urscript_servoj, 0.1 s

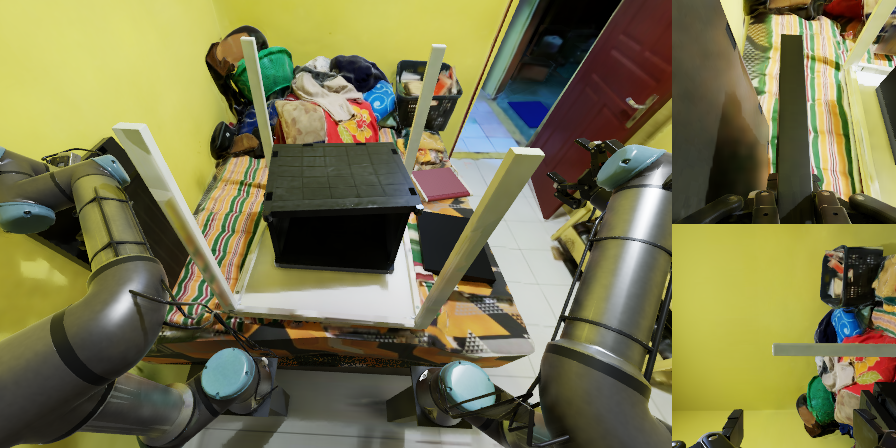R joints -122 -76 -84 -200 220 -269, 410 -474 627, 95 31 1, 1 0 -100, 88. L joints 132 -88 89 -109 -112 -146, 408 720 390, 47 -9 -88, 6 -99 13, 25. Camera -117 41 974, 64 1 -77, 5 -100 2
servoj([-2.1285, -1.3261, -1.4593, -3.4865, 3.8418, -4.7008]) # right
rq_move(0) # right
servoj([2.3027, -1.5369, 1.5491, -1.9073, -1.9593, -2.5531]) # left
rq_move(181) # left

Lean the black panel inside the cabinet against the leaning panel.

rq_move(1) # right
servoj([2.2994, -1.5370, 1.5568, -1.9164, -1.9555, -2.5596]) # left
rq_move(254) # left
